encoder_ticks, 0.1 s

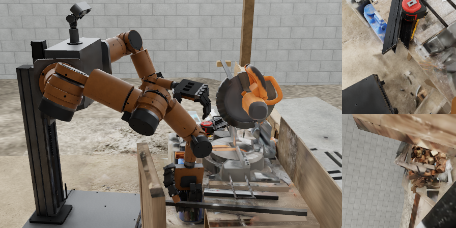R joints -26 66 144 39 -45 41 -85, 449 -404 -3, -1 -97 -26, -50 -22 84, 13, tips -93 -82 140, -93 -107 139, -66 -120 136, -37 -90 43, -19 -109 35. L joints -114 -90 -46 100 -131 59 -48, 487 101 210, 3 0 -100, 97 24 3, 69, tips -96 71 152, -116 141 154, -92 160 152, -36 90 43, -19 109 35. Camera 553 -1776 902, -9 93 -34, 99 10 0
1757,2804,3691,2491,1541,2517,1083,13,-93,-82,140,-93,-107,139,-66,-120,136,-37,-90,43,-19,-109,35,750,1024,1521,3189,558,2720,1507,69,-96,71,152,-116,141,154,-92,160,152,-36,90,43,-19,109,35

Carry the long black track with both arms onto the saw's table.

1772,2797,3687,2507,1538,2520,1091,10,-93,-82,140,-93,-107,140,-66,-120,136,-37,-90,43,-19,-109,35,750,1024,1521,3189,558,2720,1507,69,-96,71,152,-117,142,154,-92,161,152,-37,91,43,-18,109,36
